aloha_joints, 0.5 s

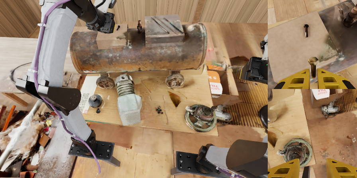R joints -24 77 96 -84 -5 -12, 254 -350 297, 43 -10 -90, -20 -98 1, 29. L joints -10 102 135 -81 1 5, 401 173 377, 64 -15 -75, -26 -97 -3, 5. Camera -90 -20 694, 54 14 -83, 14 -99 -7
[-0.182, 1.782, 2.348, -1.415, 0.026, 0.079, 0.05, -0.423, 1.340, 1.675, -1.461, -0.090, -0.208, 0.31]

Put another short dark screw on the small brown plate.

[-0.076, 1.934, 2.438, -1.355, -0.004, -0.008, 0.00, -0.423, 1.340, 1.675, -1.461, -0.090, -0.208, 0.31]
